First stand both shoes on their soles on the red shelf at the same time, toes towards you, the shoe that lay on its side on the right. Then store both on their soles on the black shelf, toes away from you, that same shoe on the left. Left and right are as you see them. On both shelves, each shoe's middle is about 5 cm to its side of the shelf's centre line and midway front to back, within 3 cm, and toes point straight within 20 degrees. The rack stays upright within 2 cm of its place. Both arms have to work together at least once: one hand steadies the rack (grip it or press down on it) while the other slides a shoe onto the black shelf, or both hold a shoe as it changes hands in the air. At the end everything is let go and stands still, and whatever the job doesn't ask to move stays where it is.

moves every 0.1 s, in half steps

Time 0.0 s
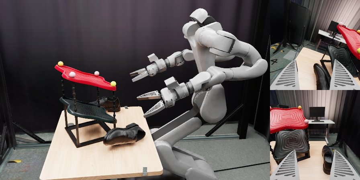C520 R492637671408538490489500599119e656593670 L505635547408538492478465591119e666592577

R497500512494492501500 L501526514506508501460
R496500522488482503500 L501554528512518499460
R491496527486480503500 L501564534514520499460e500520434
R483486533482480498500 L500566540518522498471e498524413
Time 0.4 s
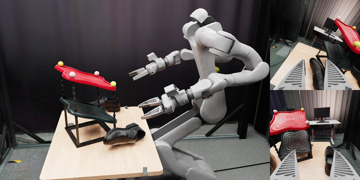C520 R492636676410536476477508597119e651600675 L506645552408539506487457589059e666595571

R476484536480478494500e433580590 L499566536518526498480
R478484524486484495500e444558583 L495544528514520499500
R458488514489484487500 L499548530517518494500
R439488510490482481500 L503554534523520492500e475532441
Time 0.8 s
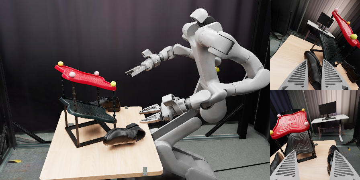C520 R487634681417540461467521592119e636614693 L505655557410538523499446584046e663600559

R441484504493484485500 L503546530519518494500e477526448
R440488498497488486500 L504540524515516493500
R430498493500490482500 L504538526519516492500
R420496494502490482500 L504542526521516490500
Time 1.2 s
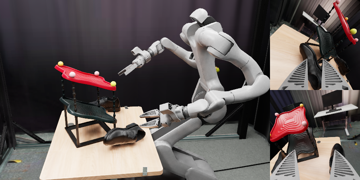C520 R477633680425548454464528589119e611622709 L506662562415538535504438578046e658605551

R448492495501494490500e412486562 L502526518513510495500
R450494495503496490500e422476555 L502524518513510495500
R441512490504496482500 L504528522517512492500
R429510489504494480500 L504534524519514490500
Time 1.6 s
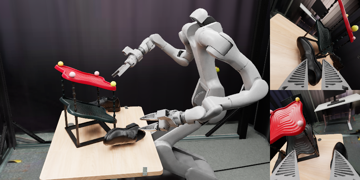C520 R466635678433556452463532588119e590620719 L506668565419537546507429570046e654608545

R448494497503496490500e424470535 L502522516511510493500
R450498499505500490500e433462534 L503520514511510493500
R441516490508502483500 L504524520517512492500
R426512495508502481500 L504528520517514490500
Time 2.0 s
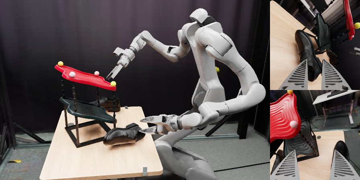C520 R456639675441565452466534588119e572614725 L506672569425536555508423563046e648612540

R425512503510506475500e394418538 L502528524519516488500
R427516511513510471500e396396540 L503530530524518484500
R439494532511512487500 L500518518515510489500
R441492533511512489500 L498512516513510491500
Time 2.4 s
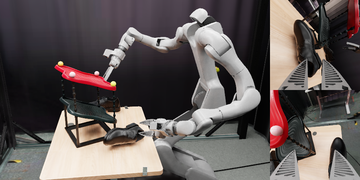C520 R445647674454579460476533591119e551599729 L506678573434534566507414551046e638616532

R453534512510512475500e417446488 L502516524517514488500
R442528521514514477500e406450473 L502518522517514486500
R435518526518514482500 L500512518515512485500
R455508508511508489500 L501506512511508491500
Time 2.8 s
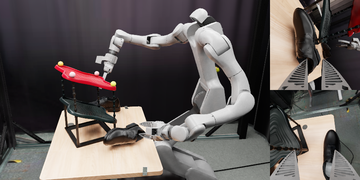C520 R439658678467590472489526596119e537593724 L507681577442533574503409542046e629618527

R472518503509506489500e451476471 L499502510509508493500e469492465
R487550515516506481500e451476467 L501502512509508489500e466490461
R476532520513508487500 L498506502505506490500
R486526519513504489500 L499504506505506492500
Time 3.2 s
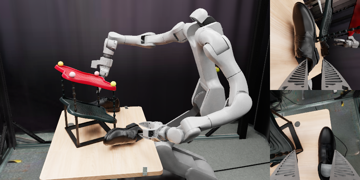C520 R436668681477596483496517599119e526589716 L506682578447532579500407537046e623617520

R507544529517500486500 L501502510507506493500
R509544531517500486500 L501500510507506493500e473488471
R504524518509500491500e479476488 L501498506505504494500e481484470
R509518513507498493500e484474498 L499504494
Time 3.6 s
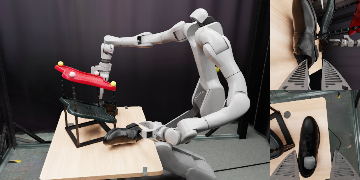C520 R440677686487599492496508600119e521588711 L507683581452531582496406533046e619615517

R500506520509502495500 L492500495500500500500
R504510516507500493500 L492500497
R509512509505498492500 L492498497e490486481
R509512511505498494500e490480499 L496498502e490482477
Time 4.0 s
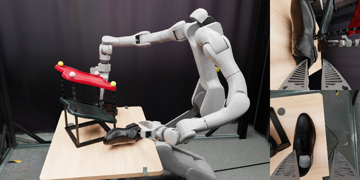C520 R442680689492600497496503600119e519586708 L506682581452530582497406533046e617614515

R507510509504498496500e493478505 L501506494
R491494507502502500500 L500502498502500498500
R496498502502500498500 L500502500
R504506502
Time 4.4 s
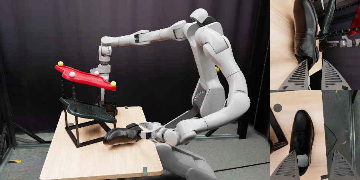C520 R442681690494600498496501600119e518584708 L506683580452531582496406533046e617613513

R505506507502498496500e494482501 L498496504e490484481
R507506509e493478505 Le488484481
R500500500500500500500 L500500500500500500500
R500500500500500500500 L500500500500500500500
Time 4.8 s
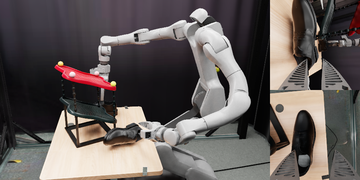C520 R442681689494600497495502600120e517582708 L506682581452530582497406533046e616611511

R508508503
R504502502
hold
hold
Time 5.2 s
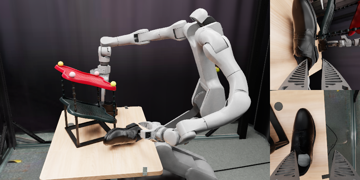C520 R443682689495600498495502600120e517582707 L506682580452530582497406533046e616611511

hold
hold
hold
hold
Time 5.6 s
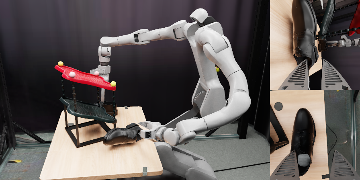C520 R443682689495600498495502600120e517582707 L506682581452530582497406533046e615611511

R499484492502498500494 L495506514
R498468482502498500494 L487510529500502498500
R492476453502496502500 L481508532
R486492436504494504500e491486491 L479504528
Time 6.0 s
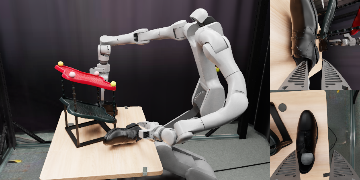C520 R443679684495600500494500600114e516581707 L504685585453531582496406533046e613613512

R489498451e492482497 L490502519
R480504462 L491502515
R481524462500498504500 L488506519e486504499
R488546475 L488506521e486504499
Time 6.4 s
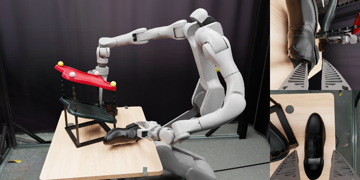C520 R439682675492600500491500600114e514581703 L502686590453531583495405532046e612615514

R497560490e496514480 L485502513
R500564500e498514482 L487500511
R488554499 L489500511
R488554499 L491500507
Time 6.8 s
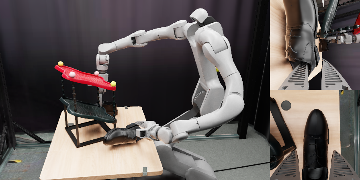C520 R439692674493600500491500600114e513583699 L501687591453531583496406533046e610616514

R498562500 L494498503
R502538502500500500460 L496498502500500502460
R504516500500500500460 L496498502500500502460
R502506502500500500460 L498498502502500500472
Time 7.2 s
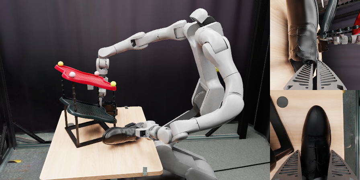C520 R438699674492600500491500600098e513586695 L500686592453530583496405532010e610616514

R502506502500500500460 L498502500500500500491
R502506502502500500460 L500504500498500500491
R502506502 L500504500498500500492
R506482503 L505480494
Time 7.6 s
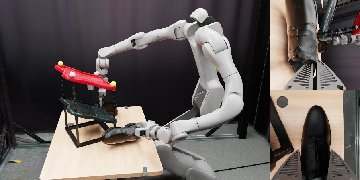C520 R438699674492600500491499600098e513586696 L499685592452530582496405532008e611616514

R510458503 L511454489
R510442503 L520440496
R508436503 L527434507504506498493
R502458502 L523460508504506498493e512480483
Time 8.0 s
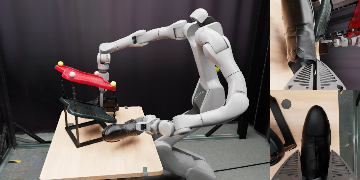C520 R441690675493600501491498600098e514583702 L500675589451531582496406533008e615613513

R498482502 L519484510e501486486
R498494500 L510496505
R498494498 L498490502
R498494498 L498490502
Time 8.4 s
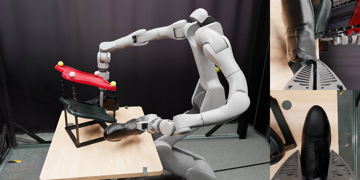C520 R441689675493600501491498600098e515582703 L503675590453531583496406533008e615612512

R498496498 L498490502
L498492502
L498492502
L498494500
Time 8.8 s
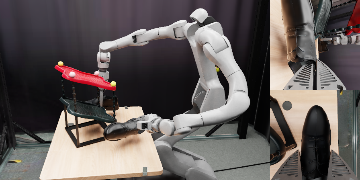C520 R440688675492600501491499600098e514582703 L502675590453530583496405532008e615612512

L500498500
hold
hold
hold
R520508506506486505490
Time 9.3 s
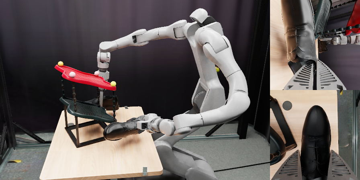C520 R440688675492600501491499600098e514582703 L502674590453530583496405532008e615612511

R537518512511472509490
R553518529513466509490
R567512536513466507490
R546508528510478505490
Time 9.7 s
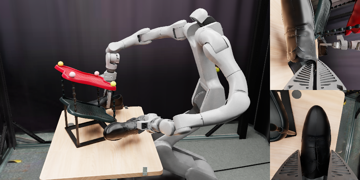C520 R451689678485599506468490594098e523582717 L502674590453530583496405532008e615612511

R546502524508482503490
R558492528508478505490
R570492529508476503490e547478557
R572488525508476503490e547474551
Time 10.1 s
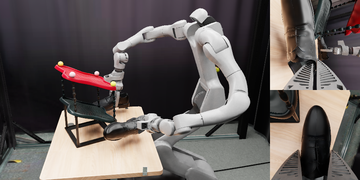C520 R464688682483598508453485587098e531579726 L502674590453530583496405532008e615612511

R557470509504476504490
R558466505503474506490
R543484510504484502490
R538478483500478504490
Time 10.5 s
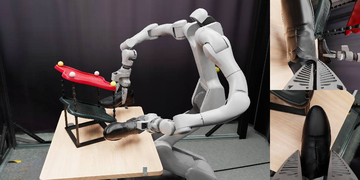C520 R474682682479597506441482579098e538575733 L502674590453530583496405532008e615612511

R542462456497468506490
R528462436495466506490
R496472437493468507490
R487478443495474508490
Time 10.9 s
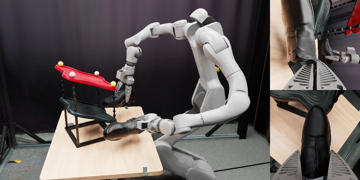C520 R477676671474597497426482565098e540574734 L502674590453530583496405532008e615612511

R483484442495474506490
R470488435495468506490
R475490449498474504490e473488485
R478488452500472502490e471482485
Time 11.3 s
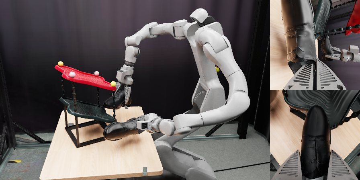C520 R475674660474596490415483549098e535573732 L502674590453530583496405532008e615612511

R461478444497464506490
R465470448502460504490
R482470454504460500490
R483456464508462501490
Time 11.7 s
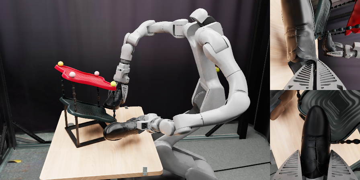C520 R470669652478596485405482524098e529568728 L502674590453530583496405532008e615612511

R487446469510462501490
R491434471512462501490
R494426473514462503490
R500416476516460504490
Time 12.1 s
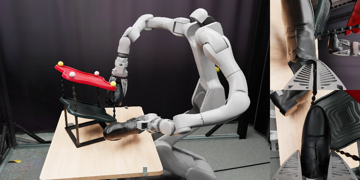C520 R471659649482598489402482500098e524559724 L502674590453530583496405532008e615612511

R506414476516462504490e476414474
R504408474516462504490
R504406476516460505490
R504410478515460507490
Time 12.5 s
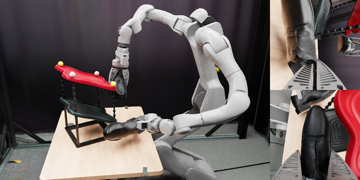C520 R474640646484599496406484469098e520541719 L502674590453530583496405532008e615612511

R508414483515460507490
R505422486513460509490
R505428490513460511490
R501438488511462513490
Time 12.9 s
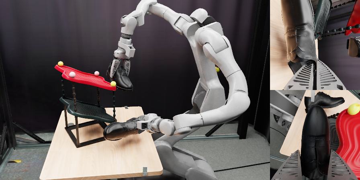C520 R475625643479598500419483444098e522529718 L502674590453530583496405532008e615612511

R497446488507460513490
R490456483505460515490
R482460480505462515490e525464508
R470466475505462515490e520464502
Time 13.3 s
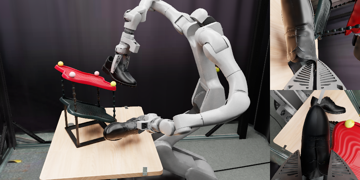C520 R473617640471596497439479424098e526523719 L502674590453530583496405532008e615612511

R455462468502460516490
R447470467503460514490
R447480469505462513490
R445482469507462511490e490488481
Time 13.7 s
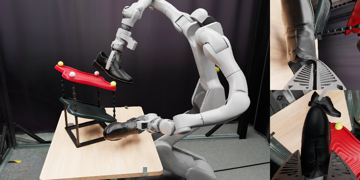C520 R462610633463592490464476410098e527521718 L502674590453530583496405532008e615612511

R449484469509460507490e487486473
R445478469511460507490
R443476466511460507490
R447482463511460507490
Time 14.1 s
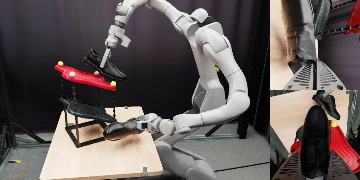C520 R450604626461591485492481402098e522519711 L502674590453530583496405532008e615612511

R449486463512462505490
R450486457512462505490
R450486453512462505490
R472498473508476503490
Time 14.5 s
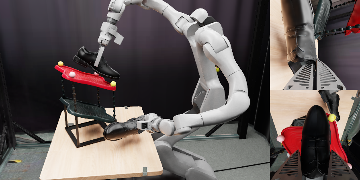C520 R441599617462590482516487402098e517519701 L502674590453530583496405532008e615612511

R477502470508478503490
R470496461510474503490
R472498461510476503490
R481508468508482503490
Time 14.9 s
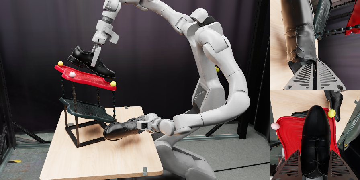C520 R434597609462590480533493406098e512521690 L502674590453530583496405532008e615612511

R487510473506484501490
R488510479506488501490
R490512483506490501490
R491510485506492501490
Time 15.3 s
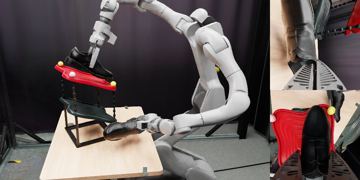C520 R432597603463591479540495408098e510523683 L502674590453530583496405532008e615612511

R493510491504494500490
R495508493504494502490
R495510493504494500490
R495508493504494500490
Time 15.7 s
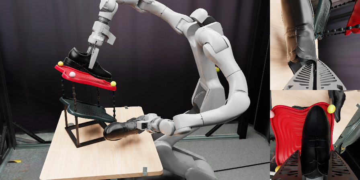C520 R431597601463590479543497410098e509523679 L502674590453530583496405532008e615612511

R492510495504494500490
R496508498
R498510504
R499508506
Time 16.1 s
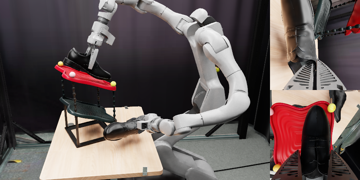C520 R430597599463591479545498411098e509524676 L502674590453530583496405532008e615612511

R499508506
R499508506
R499508506
R500506504
R500504502
hold
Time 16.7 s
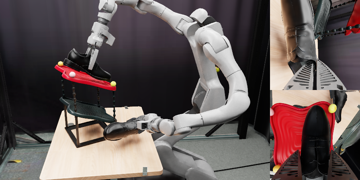C520 R430598600463591480546498411098e509525676 L502674590453530583496405532008e615612511

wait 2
R502512502498500502490
R504522502494498503490
R502524500494498501490
R500522500
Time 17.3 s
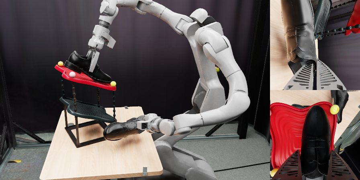C520 R431602601463590477547497412098e509526682 L502674590453530583496405532008e615612511

R500512498500500500520 Le497488488
R500504496500500502520 Le497488488
R498500498500502502519 L496498498
R498498500500502500505 L496498500
